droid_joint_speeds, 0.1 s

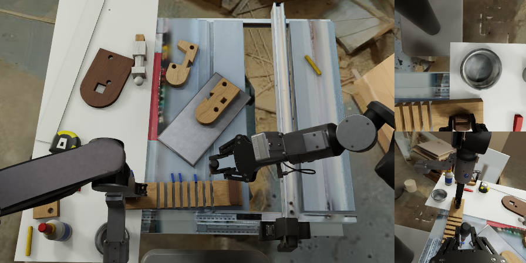R joints 68 59 -76 -106 51 10 53, 352 -4 193, -9 87 -48, 98 17 12, 20. L joints -106 51 126 -116 12 -24 -65, 318 188 35, 0 3 -100, -4 100 3, 32. Camera 172 32 909, 33 0 -95, 1 -100 0

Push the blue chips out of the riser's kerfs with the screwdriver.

[0.38, 0.03, -0.02, 0.07, -0.50, 0.07, 0.58, 1.00, -0.04, 0.09, 0.02, -0.18, 0.01, 0.08, -0.05, 1.00]
